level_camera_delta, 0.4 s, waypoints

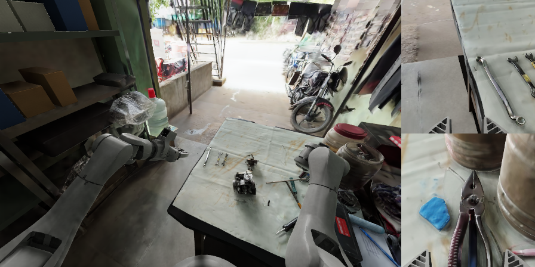R 567 594 504, 56 71 43, 60 0 -80, 67. L -82 532 557, 44 65 61, 81 0 -59, 28. Base. Camera 649, 0 59 81, 100 0 0

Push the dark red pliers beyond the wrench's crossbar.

R506511500499500500501 L500500500500500500501 B500500500
